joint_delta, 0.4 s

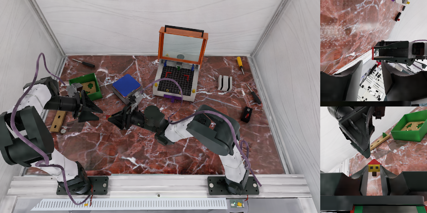R joints 58 119 56 64 -10 30, 251 191 142, 37 93 2, 81 -31 -50, 25. L joints 19 94 64 -66 54 -2, 260 253 155, 21 -79 -58, 31 -51 80, 39. Camera -120 2 857, 51 -1 -86, 0 -100 1

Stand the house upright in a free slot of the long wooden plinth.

R501500497497506499475 L465494467589503433501
